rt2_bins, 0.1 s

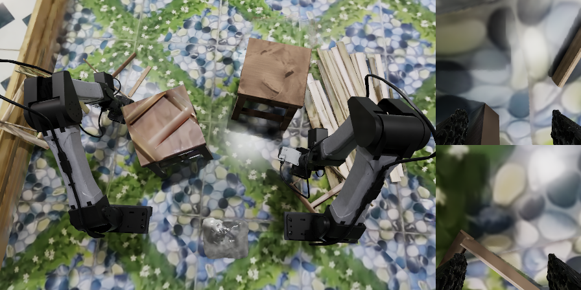R 212 -304 118, 3 10 -99, 95 -30 0, 62. L 418 414 91, 8 -2 -100, 95 -29 8, 62. Camera 81 -16 1005, 22 3 -97, 4 -100 -2

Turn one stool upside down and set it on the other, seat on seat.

0 128 139 128 127 126 135 83 125 128 127 123 128 132 84
